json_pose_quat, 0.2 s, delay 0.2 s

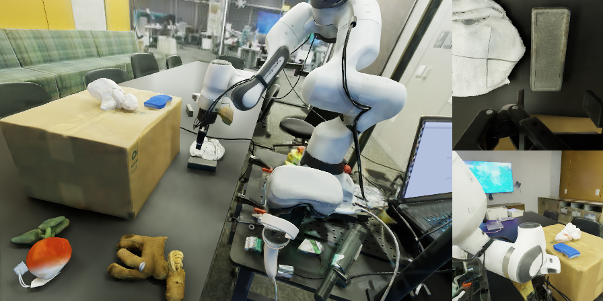R 451 -117 114, 14 3 -99, -22 98 0, 66. Camera 179 664 566, 17 -86 -49, -95 -28 15
{"arm": {"position": [0.451, -0.117, 0.114], "rotation": [0.069, -0.110, 0.992, 0.006], "gripper": 0.066}}

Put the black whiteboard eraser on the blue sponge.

{"arm": {"position": [0.453, -0.116, 0.079], "rotation": [0.069, -0.109, 0.992, 0.006]}}
